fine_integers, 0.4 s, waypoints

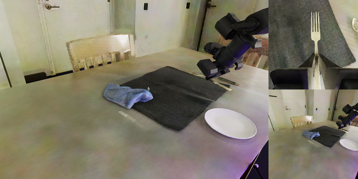R 475 -117 62, 47 -9 -88, -20 -98 0, 6. Camera 194 512 331, 66 -58 -47, -64 -77 3
47527,-11689,6157,29825,-2969,7611,636

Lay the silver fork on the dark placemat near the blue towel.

51590,2757,5783,30335,-525,7772,0
